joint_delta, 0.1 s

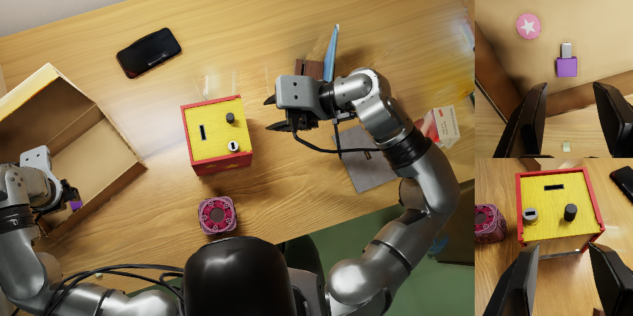R joints -69 -64 34 2 44 38 72, 305 -80 195, 7 78 -62, 100 -10 0, 36. L joints -74 80 -57 34 -107 90 19, 234 322 60, 0 -1 -100, 21 -98 1, 35. Camera 97 10 942, 19 -3 -98, -15 -99 0

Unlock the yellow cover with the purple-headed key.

R500500500500500500500499 L508498501501523487478499
